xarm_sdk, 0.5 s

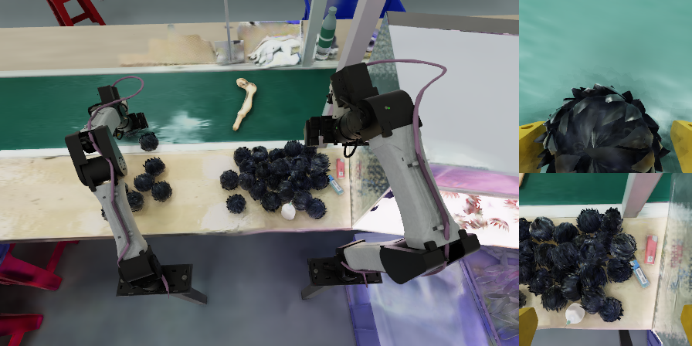R 273 -220 320, 49 1 -87, 0 -100 -1, 94. L 565 451 22, 48 17 -86, 34 -94 0, 84. Camera -129 -18 865, 49 -2 -87, -5 -100 0
right.set_servo_cartesian([273.0, -220.3, 319.9, -179.5, -29.0, -0.1])
right.set_gripper_position(850)
left.set_servo_cartesian([565.4, 451.4, 22.2, -179.8, -30.4, 19.5])
left.set_gripper_position(754)

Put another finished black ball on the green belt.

left.set_servo_cartesian([559.8, 452.6, 65.4, -180.0, -30.2, 19.5])
left.set_gripper_position(756)
